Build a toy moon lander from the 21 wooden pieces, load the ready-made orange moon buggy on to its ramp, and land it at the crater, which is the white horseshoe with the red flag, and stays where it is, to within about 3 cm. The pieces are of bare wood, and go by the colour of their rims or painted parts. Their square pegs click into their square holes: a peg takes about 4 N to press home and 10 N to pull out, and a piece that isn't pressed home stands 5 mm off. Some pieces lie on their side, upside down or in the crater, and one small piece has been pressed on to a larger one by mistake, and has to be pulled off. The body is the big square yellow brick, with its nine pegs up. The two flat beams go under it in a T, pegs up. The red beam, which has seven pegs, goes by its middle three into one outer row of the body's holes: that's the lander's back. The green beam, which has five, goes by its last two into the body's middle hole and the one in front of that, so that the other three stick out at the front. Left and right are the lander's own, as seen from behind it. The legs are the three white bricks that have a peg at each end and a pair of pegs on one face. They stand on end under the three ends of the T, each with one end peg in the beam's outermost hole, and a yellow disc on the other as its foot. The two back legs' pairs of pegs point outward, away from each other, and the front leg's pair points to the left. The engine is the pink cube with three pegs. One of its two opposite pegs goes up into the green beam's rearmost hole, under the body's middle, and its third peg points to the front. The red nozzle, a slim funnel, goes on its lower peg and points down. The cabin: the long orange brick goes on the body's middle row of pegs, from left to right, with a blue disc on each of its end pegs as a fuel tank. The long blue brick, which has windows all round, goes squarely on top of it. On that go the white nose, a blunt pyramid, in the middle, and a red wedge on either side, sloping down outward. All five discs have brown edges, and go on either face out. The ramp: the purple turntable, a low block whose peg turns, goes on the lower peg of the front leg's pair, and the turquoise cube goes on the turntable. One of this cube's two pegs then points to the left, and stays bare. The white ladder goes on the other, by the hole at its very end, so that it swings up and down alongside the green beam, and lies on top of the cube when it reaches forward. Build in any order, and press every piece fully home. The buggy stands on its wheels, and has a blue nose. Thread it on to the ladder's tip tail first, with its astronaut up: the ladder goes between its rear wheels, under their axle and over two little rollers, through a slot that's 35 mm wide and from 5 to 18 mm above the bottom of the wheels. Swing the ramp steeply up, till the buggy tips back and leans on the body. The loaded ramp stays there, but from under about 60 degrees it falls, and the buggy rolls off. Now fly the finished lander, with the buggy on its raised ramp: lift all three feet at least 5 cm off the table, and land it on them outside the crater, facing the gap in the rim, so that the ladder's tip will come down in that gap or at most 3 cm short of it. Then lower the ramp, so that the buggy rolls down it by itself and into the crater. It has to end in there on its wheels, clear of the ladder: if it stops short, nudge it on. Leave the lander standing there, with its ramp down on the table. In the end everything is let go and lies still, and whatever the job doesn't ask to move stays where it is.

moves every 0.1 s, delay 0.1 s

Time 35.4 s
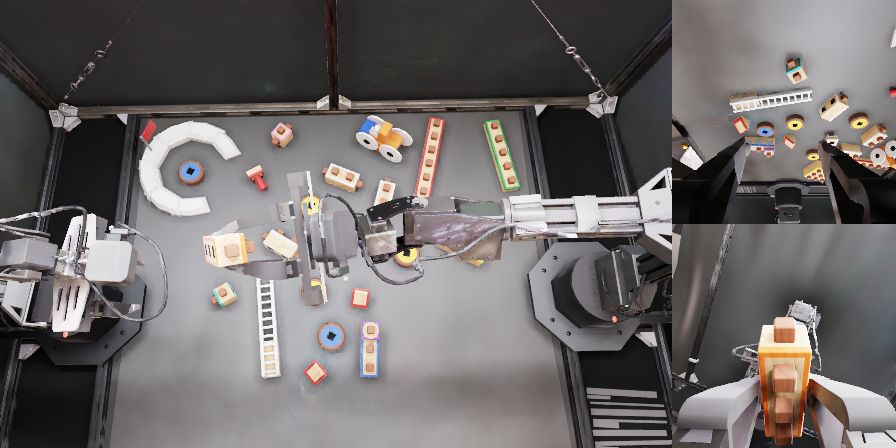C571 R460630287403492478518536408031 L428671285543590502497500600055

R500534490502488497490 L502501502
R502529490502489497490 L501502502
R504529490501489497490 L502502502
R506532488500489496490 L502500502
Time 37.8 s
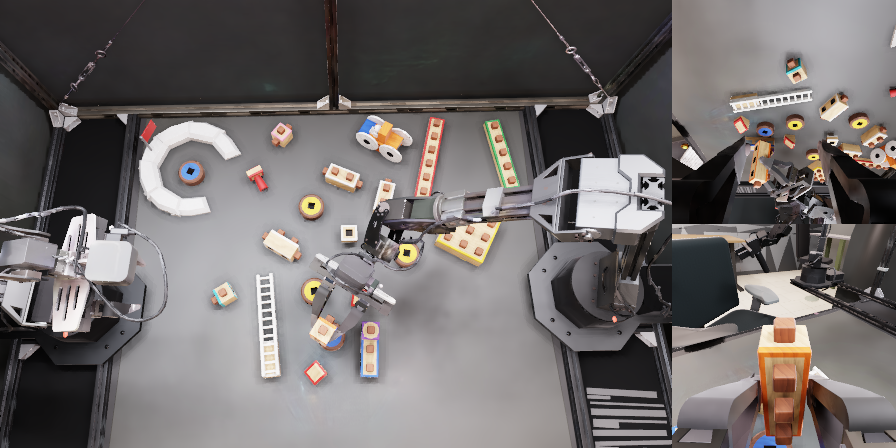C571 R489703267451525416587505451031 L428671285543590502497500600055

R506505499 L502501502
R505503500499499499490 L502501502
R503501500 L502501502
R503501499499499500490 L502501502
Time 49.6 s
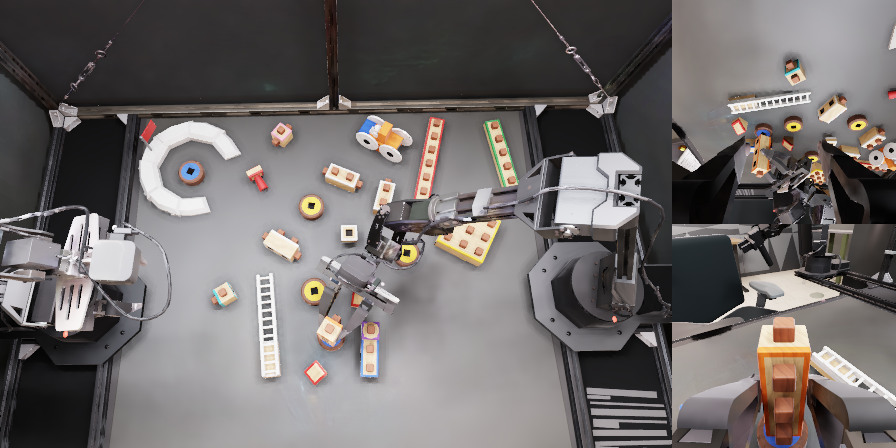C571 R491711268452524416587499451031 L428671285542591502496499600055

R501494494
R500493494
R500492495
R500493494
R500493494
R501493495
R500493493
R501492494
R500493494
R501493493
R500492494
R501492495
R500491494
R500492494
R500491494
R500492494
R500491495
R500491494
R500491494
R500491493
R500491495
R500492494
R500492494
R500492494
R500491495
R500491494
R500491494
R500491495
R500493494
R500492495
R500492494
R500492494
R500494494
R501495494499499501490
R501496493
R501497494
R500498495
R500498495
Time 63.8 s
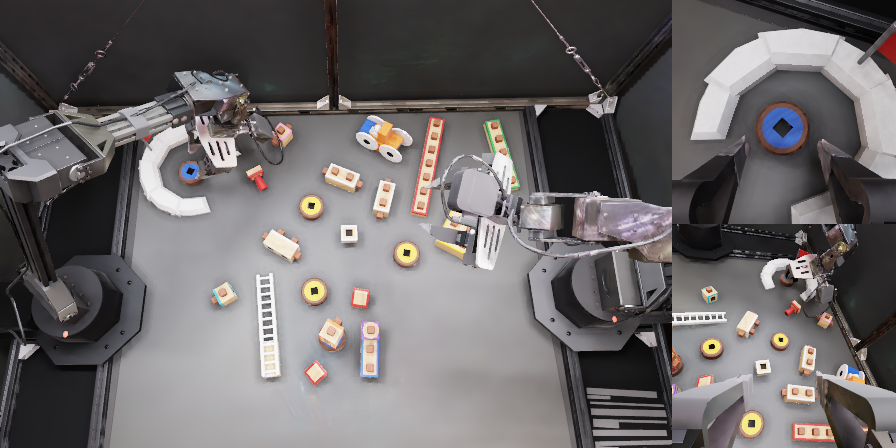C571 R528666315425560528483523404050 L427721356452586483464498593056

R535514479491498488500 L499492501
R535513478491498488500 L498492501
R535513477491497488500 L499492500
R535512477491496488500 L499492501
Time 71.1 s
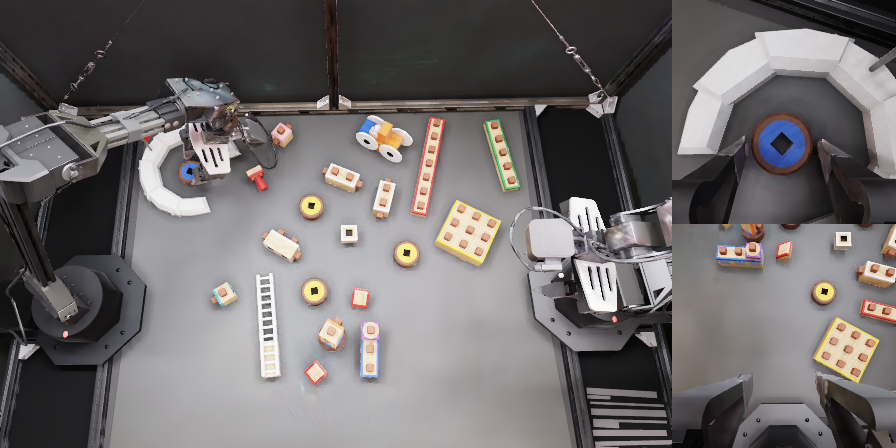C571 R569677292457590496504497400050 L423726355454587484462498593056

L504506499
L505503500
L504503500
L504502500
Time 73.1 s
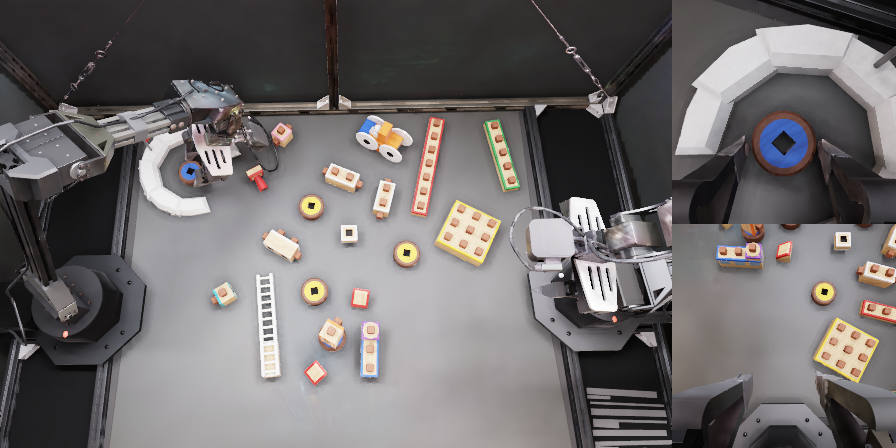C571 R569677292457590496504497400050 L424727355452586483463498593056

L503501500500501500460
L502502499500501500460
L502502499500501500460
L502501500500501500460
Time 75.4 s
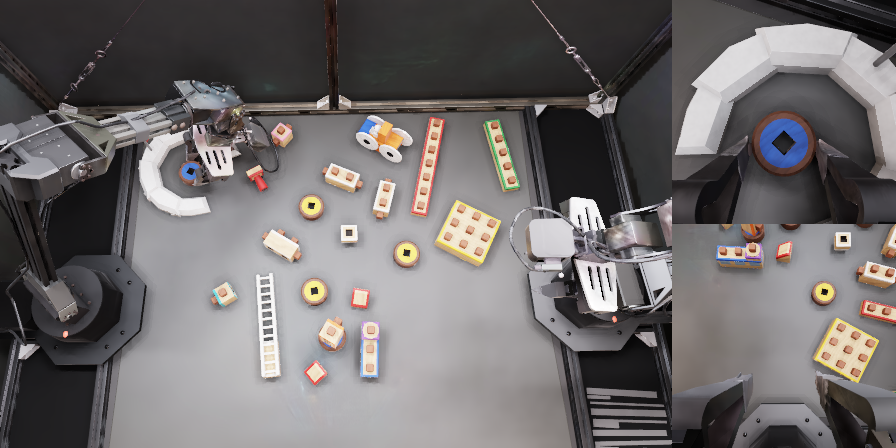C571 R569677292457590496504497400050 L424727355452586483463498593051

L523471498508495495490
L533467496513492492490
L541467491515490490490
L544466488515489489490
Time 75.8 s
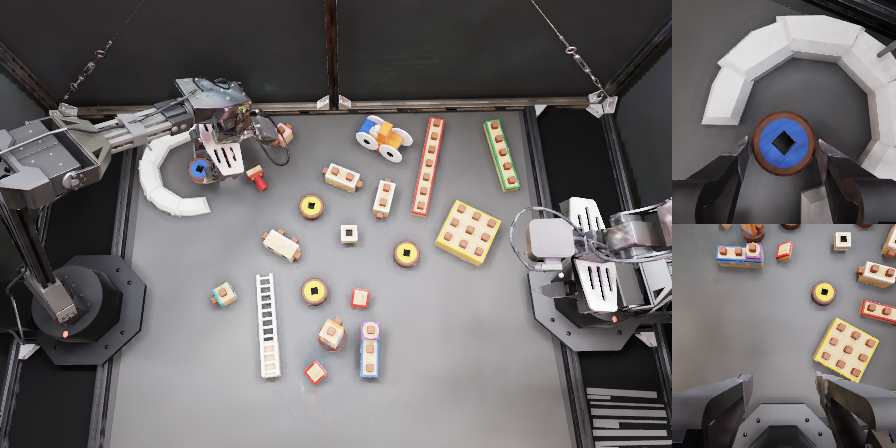C571 R569677292457590496504497400050 L432721354457589488458491590051

L546464485514489487490
L547462482513489486490
L545461479512488486490
L545459476511488485490
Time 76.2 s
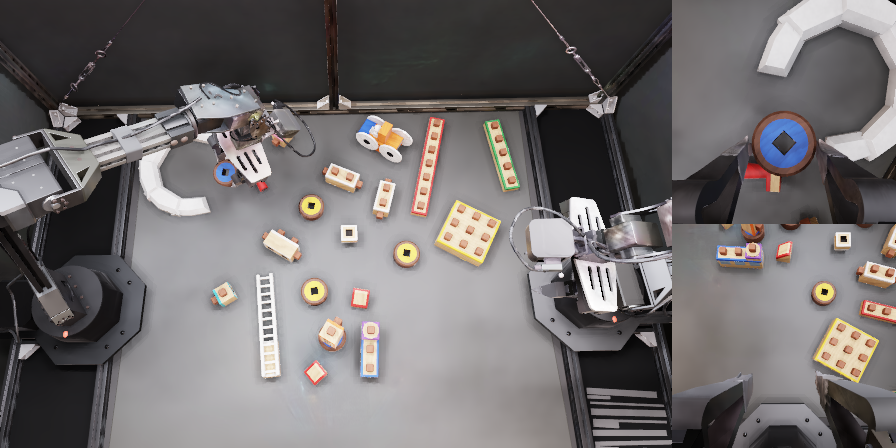C571 R569677292457590496504497400050 L446712349467594497446484583051

L542458474510488484490
L541458472508488483490
L539456469507488483490
L537456467505488483490
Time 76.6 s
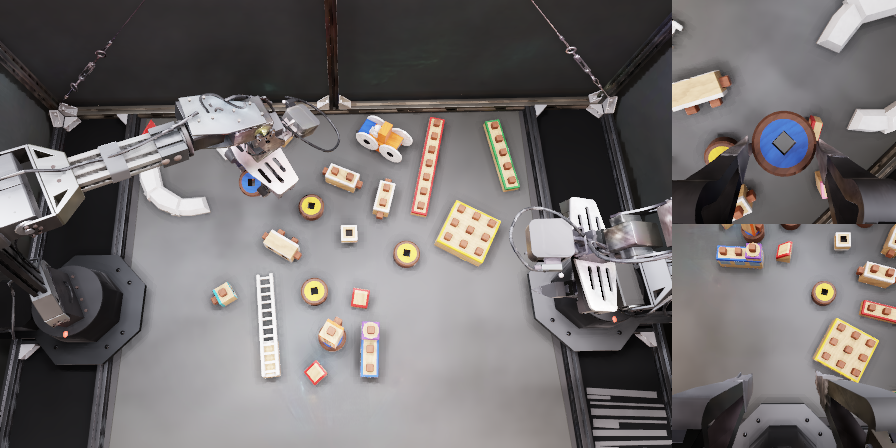C571 R569677292457590496504497400050 L463699338484599505430485570051

L533455465503488483490
L530455464502488483490
L526457462500488483490
L525461461498489484490
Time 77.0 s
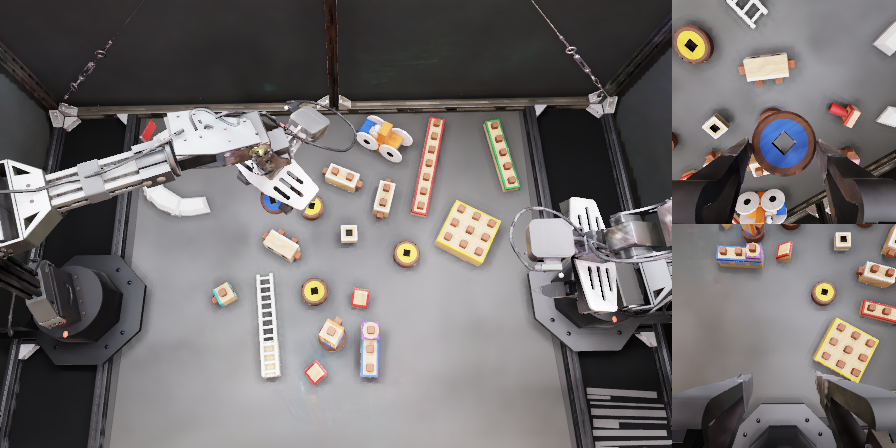C571 R569677292457590496504497400050 L474686325501600507419496558051

L522469463495488487490
L519475464493488489490
L511483478495492493490
L511493479493491496490
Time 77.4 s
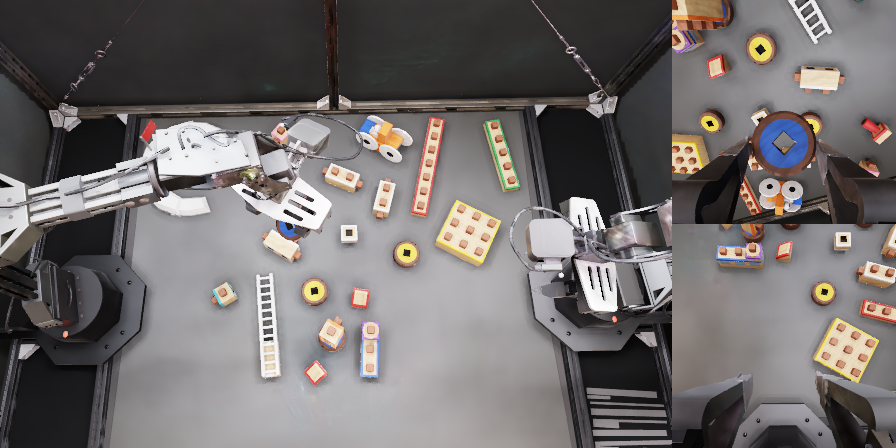C571 R569677292457590496504497400050 L482678311512599502412510546051

L512501476490488498490
L514505470486486499490
L514508468485486500490
L513508469485486501490
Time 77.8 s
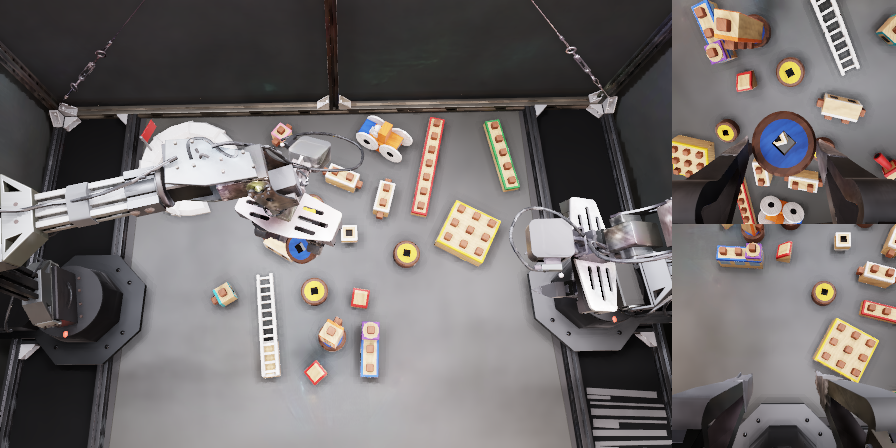C571 R569677292457590496504497400050 L486679302515599491407517531051

L512507470485486502490
L510508469485486503490
L508511468485486505490
L508510470485485506490
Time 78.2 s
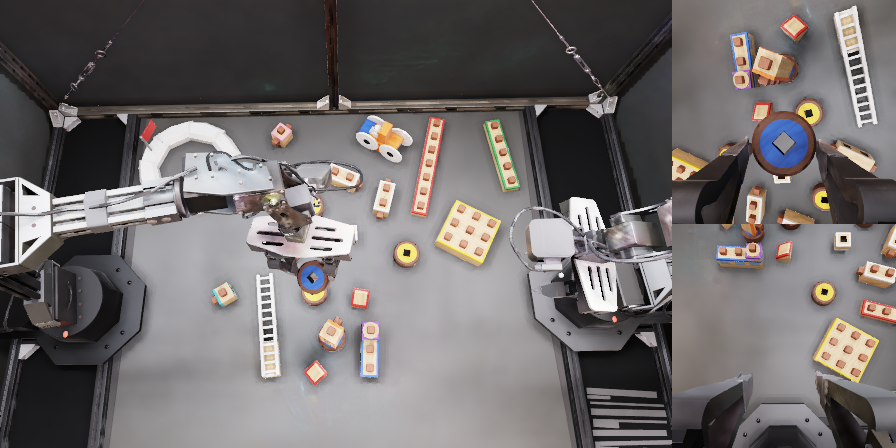C571 R569677292457590496504497400050 L490682291515596476402518511051

L507510471486485507490
L507508472486485507490
L506507472486486507490
L505506474487487507490
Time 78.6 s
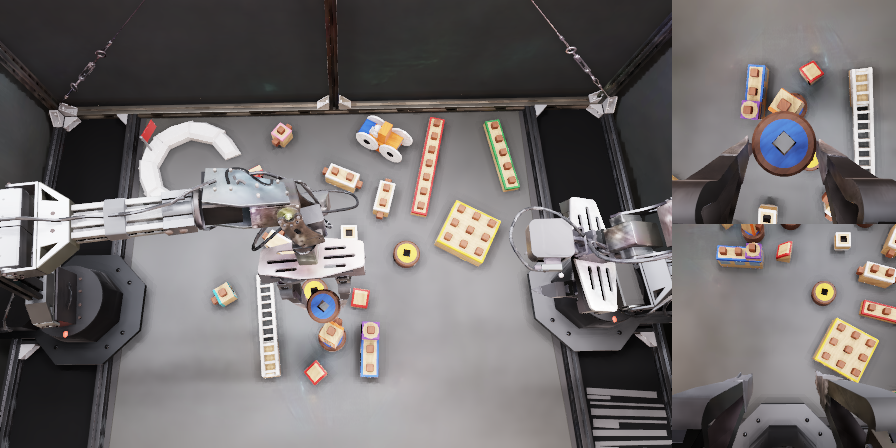C571 R569677292457590496504497400050 L493685280514592462401511491051

L504505478488488507490
L503505482490491506490
L502508489494494505490
L500510495496496503490
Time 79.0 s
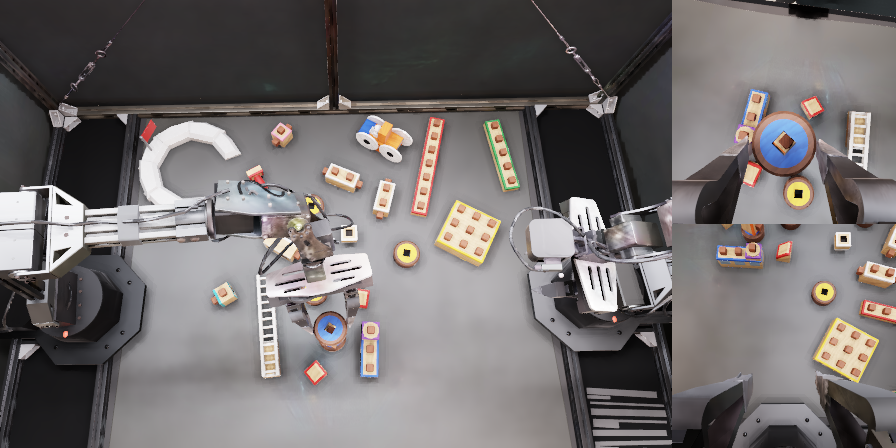C571 R569677292457590496504497400050 L495687272513587452403503478051

L499510497497497502490
L499509498498497502490
L498509498498497502490
L499509498498497502490
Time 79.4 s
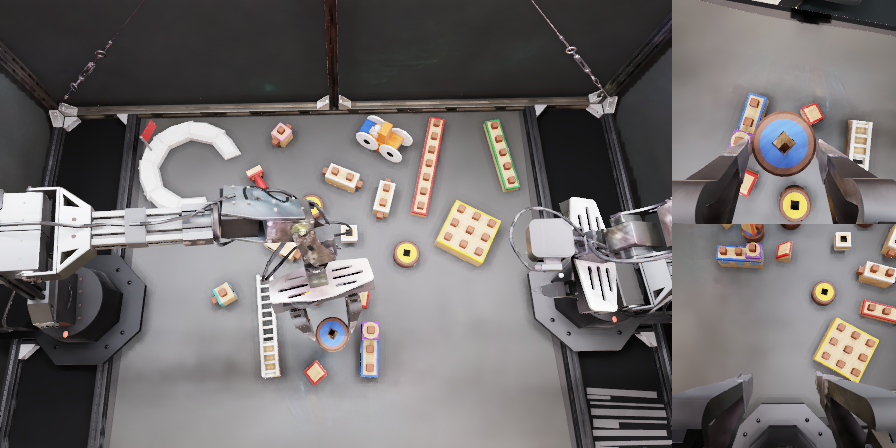C571 R569677292457590496504497400050 L496690271513586450403500475051

L499508497498498502490
L498506499
L498503500
L498501500
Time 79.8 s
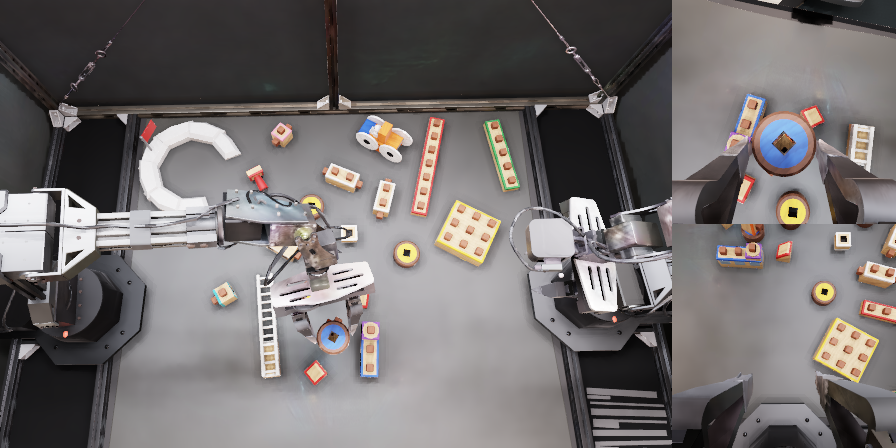C571 R569677292457590496504497400050 L496692270513585449403499474051

L497501500
L498501501
L497501501
L498501501
hold
L499500502
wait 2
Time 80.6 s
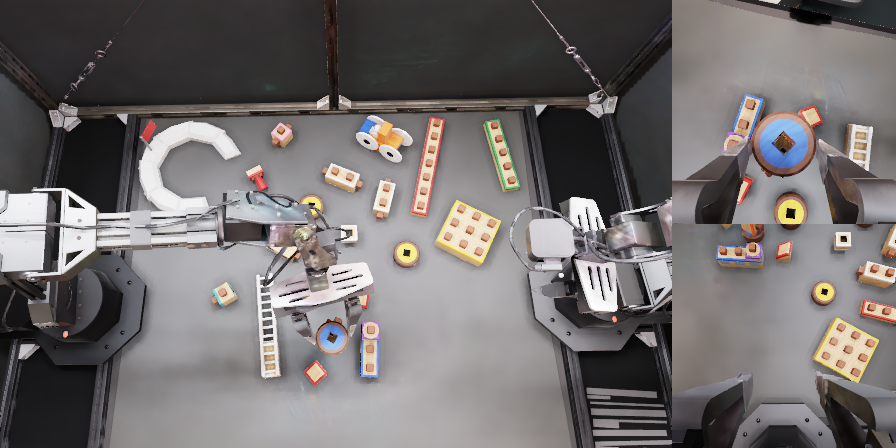C571 R569677292457590496504497400050 L496693270512585449403498474051

hold
L500499502
hold
L502486507502499498490
L503474514504498496490
L503480514504499496490
L503490512503499497490
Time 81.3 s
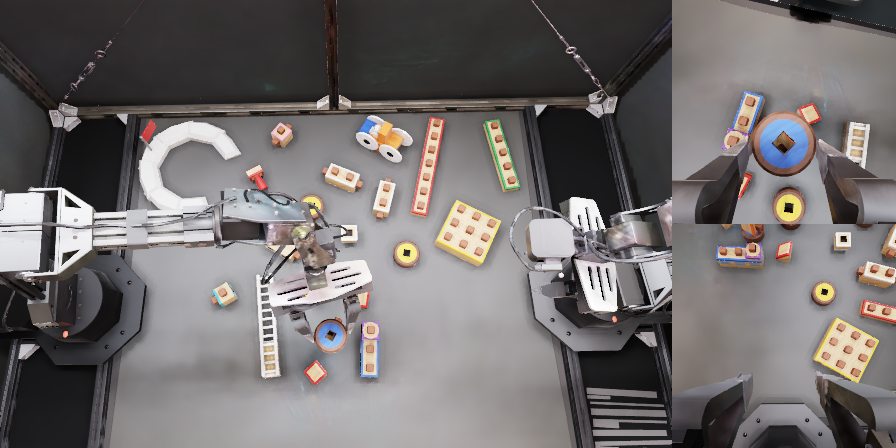C571 R569677292457590496504497400050 L495691271512586451404498473051

L502499509
L502502507
L500505506
L500506507501500500490
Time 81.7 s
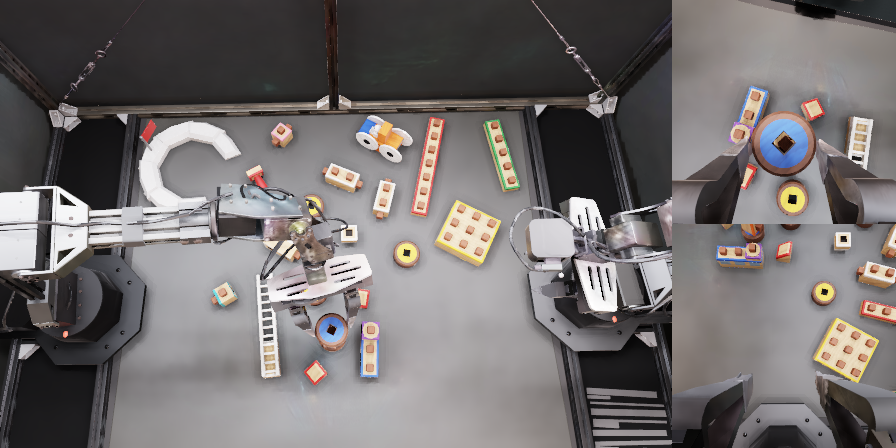C571 R569677292457590496504497400050 L495690273514587452404500472051

L499507506
L500506506
L500505506
L500503505
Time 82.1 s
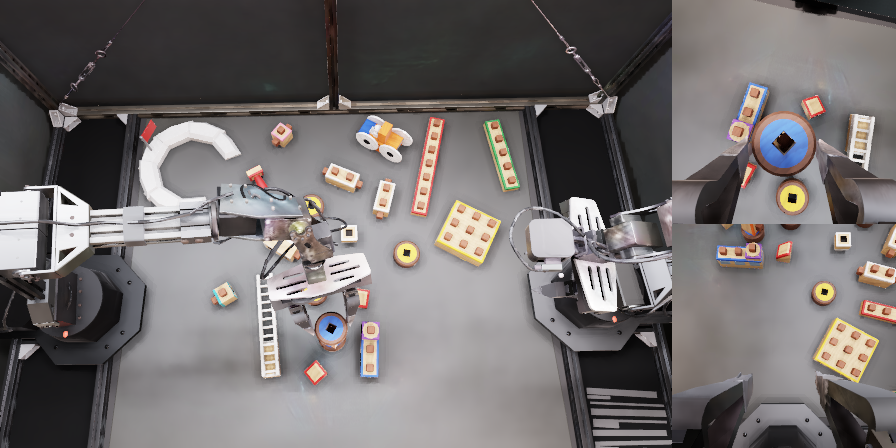C571 R569677292457590496504497400050 L495692273514587453404500472051

L500503505
L501502505
L501502505
L500502504
L501502505
L501501504
L501502505
L500501504
L500502504
L501501504
L501501504
L501501504
L501501505
L501501505
L500502504
L500501504
L501501504
L501501504
L501502502502502500490
L501503499
L502503498
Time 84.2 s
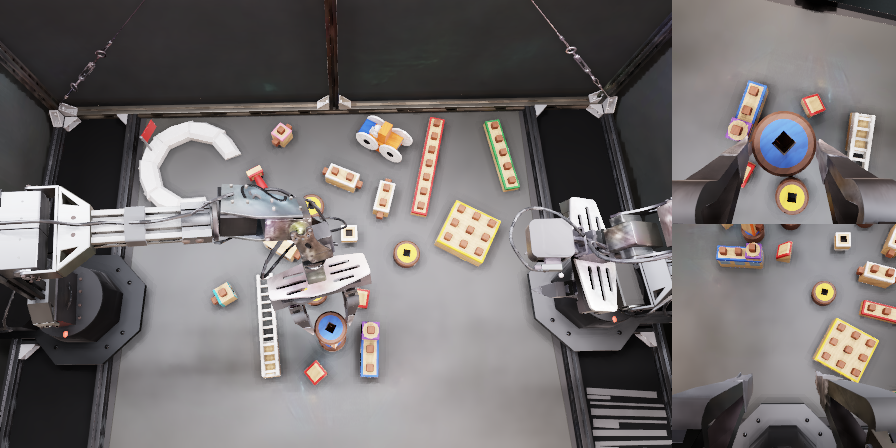C571 R569677292457590496504497400050 L495693274513587453404499472051

L502504499501502499490
L502504498501503499490
L501502499
L500502500
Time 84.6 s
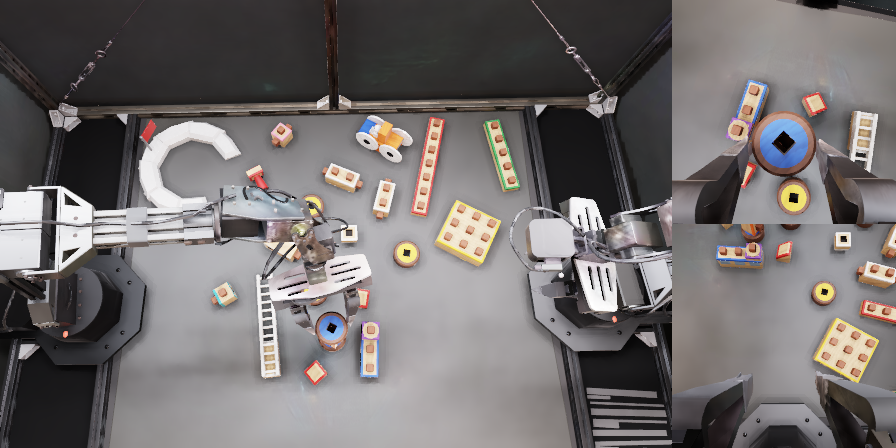C571 R569677292457590496504497400050 L495693274513588454404500473051

L500502499
hold
hold
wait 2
L501500498
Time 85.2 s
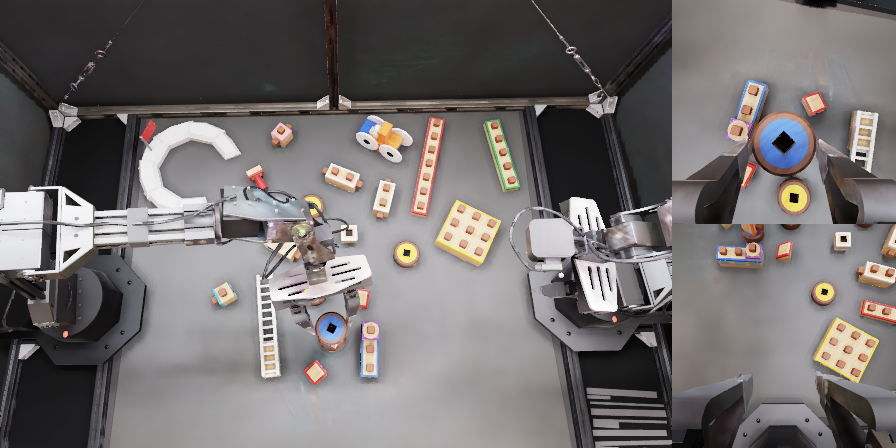C571 R569677292457590496504497400050 L495694273513588454404500474051

hold
hold
hold
hold
L501498500
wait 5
L500500500
L499500499499499501490
L499499499
L499500500499498500490
hold
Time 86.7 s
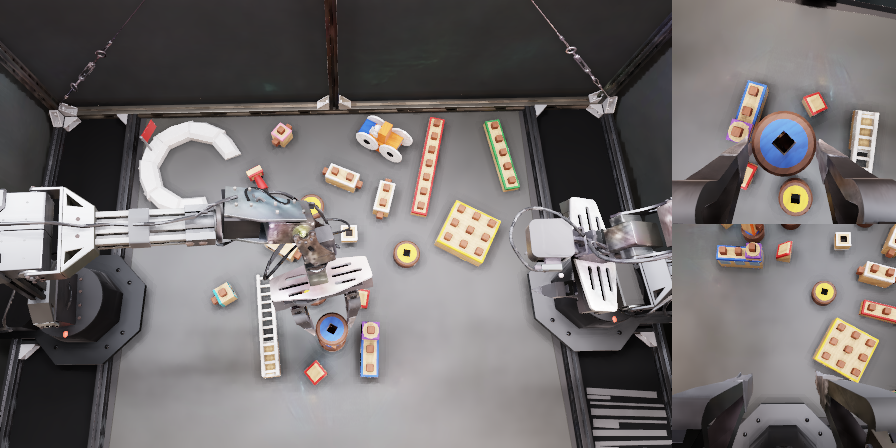C571 R569677292457590496504497400050 L496694273513588454403501474051

L498501501
L498499500
L497499499
L497500500
L497499501
L497500501
L497500500
L497500501
L497499500
L497501500
L497500501
L497500500
L497499501
L497501501
L495502501
L494502500499499502490
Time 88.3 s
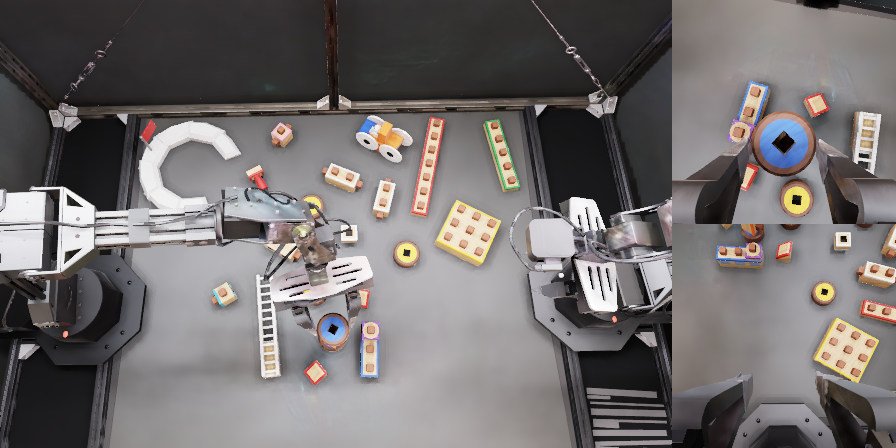C571 R569677292457590496504497400050 L496694273514587454404501474051

L493501500
L495501499
L496500500
L497499500
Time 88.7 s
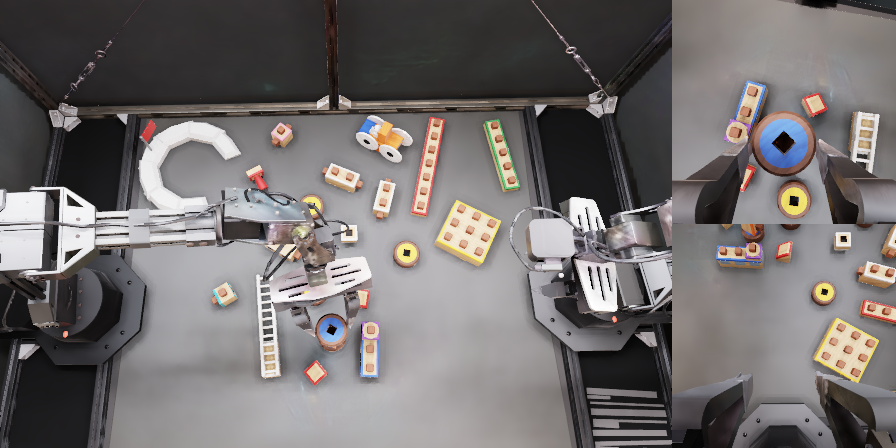C571 R569677292457590496504497400050 L495695273513587453404500474051

L496499501
L496500501
L497500501
L497499500
L496499500
L496500500
L497499501
L497499501
L497499500
L497499501
L496499500
L497499500
L497499500
L497499500
L496500500
L497499501
L496500501
L496500501
L496503500
L497505501500499501490
L497504500
L497505500
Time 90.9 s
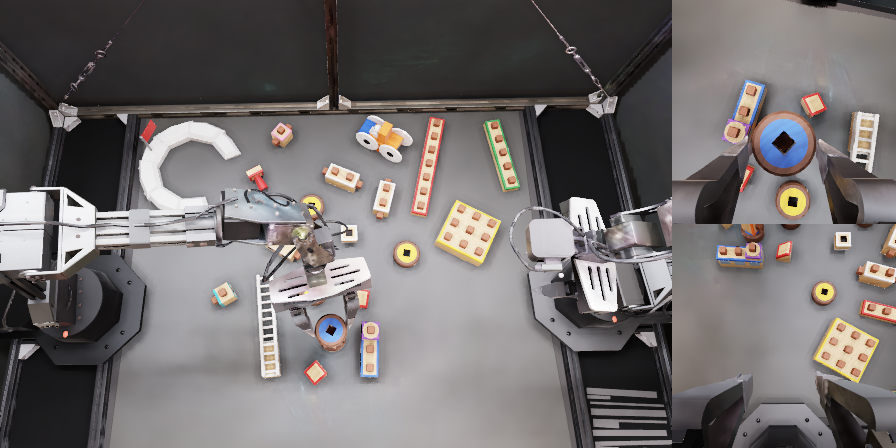C571 R569677292457590496504497400050 L495695273513587453404500473051

L496507500
L496507499
L497505500
L496504500
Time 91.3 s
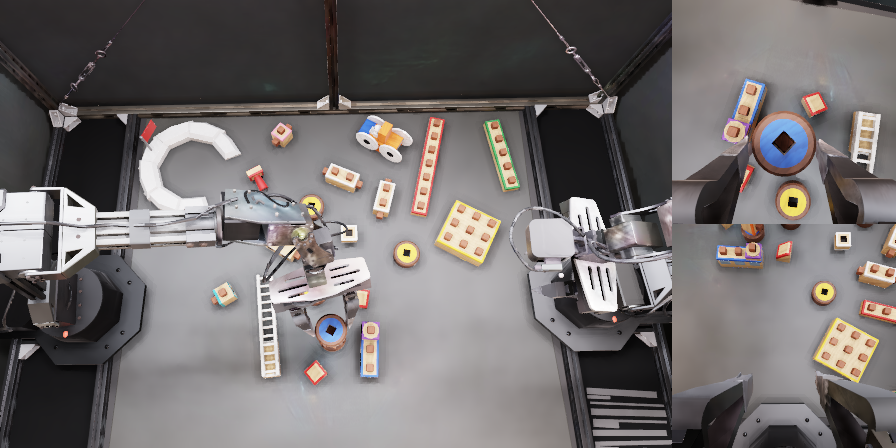C571 R569677292457590496504497400050 L495696273513587453404500473051

L496505500
L497503499
L497503500
L497504500
L497504500
L496504499
L497503500
L497504500
L496504500
L497504500
L497503499
L496504499
L496504499
L496504499
L496504499
L497504499
L497504499
L497502500
L497504500
L497505500
L497507500
L497508500
L497510500
L496511502501500502490
L494512505502500502490
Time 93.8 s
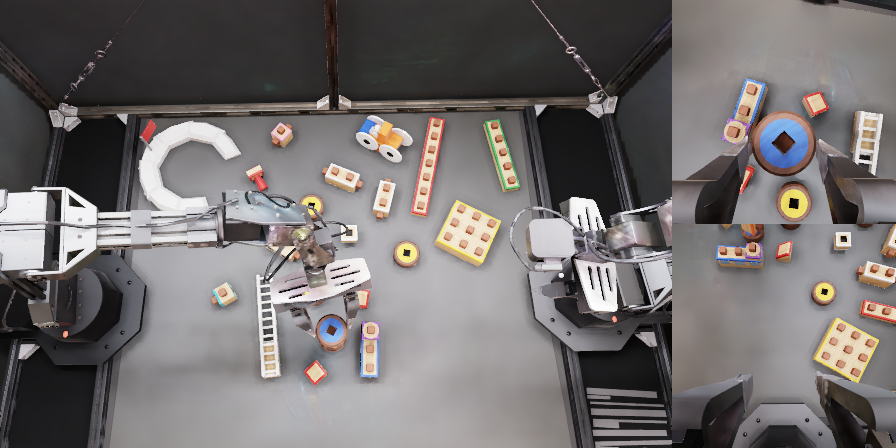C571 R569677292457590496504497400050 L495697273514587453404500473051

L494512504503501503490
L493513506503501503490
L492514509504501504490
L493514508503500504490
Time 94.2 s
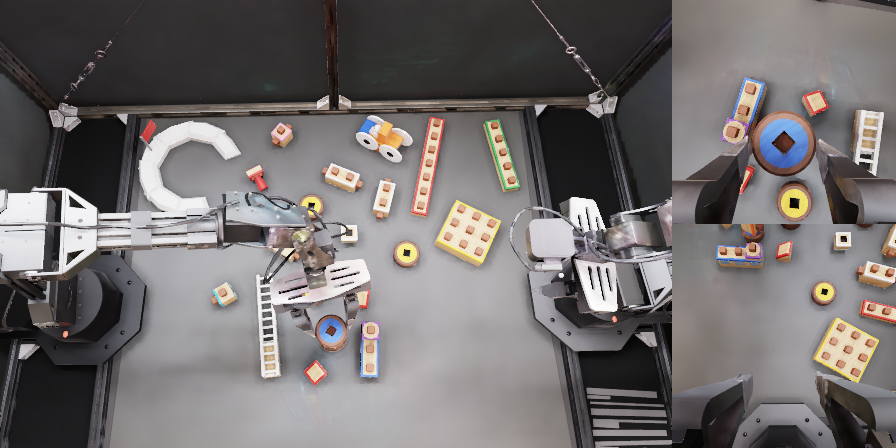C571 R569677292457590496504497400050 L495698273513588454403501474051

L493514507503500504490
L493513508503500503490
L494514508503500503490
L493513507503500504490
L493512508503500503490
L493514508503500504490
L493514507502500504490
L493514508502500504490
L494513508502500503490
L493513508503500504490
L494514508502500504490
L494513508502500503490
L493513508502500504490
L493514508502500504490
L494513508502499503490
L494514508502499504490
L493514507502500504490
L493514507502500504490
L497507505501499502490
L501499503499499501490
L501500504
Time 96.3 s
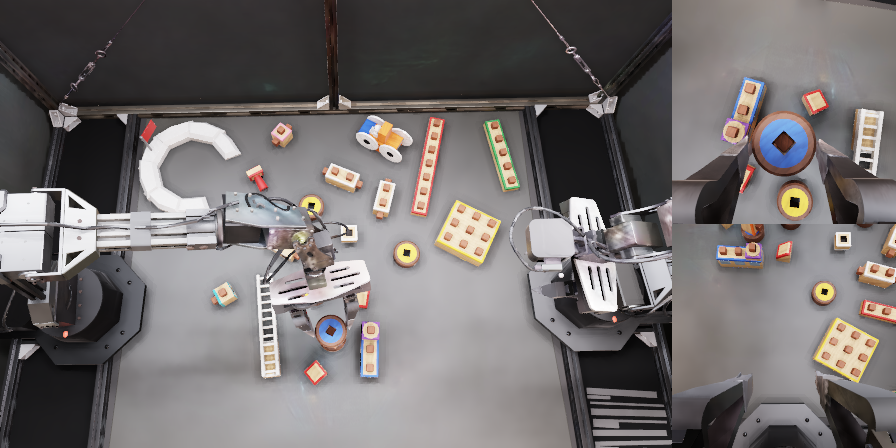C571 R569677292457590496504497400050 L495698273513588455403501475051

L501501503498499501490
L496509507500500503490
L491516510503500504490
L494514510505500504490
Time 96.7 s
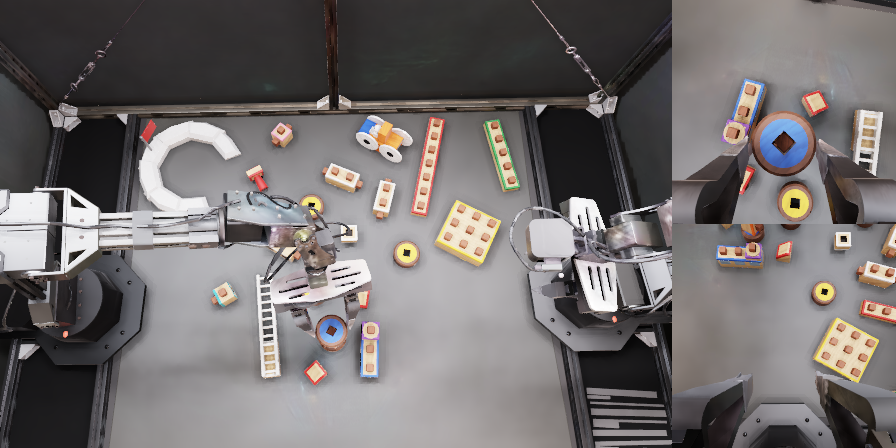C571 R569677292457590496504497400050 L495697273512588454403500475051

L495512508507501503490
L494514510504500504490
L491517513500500504490
L493516512501500505490
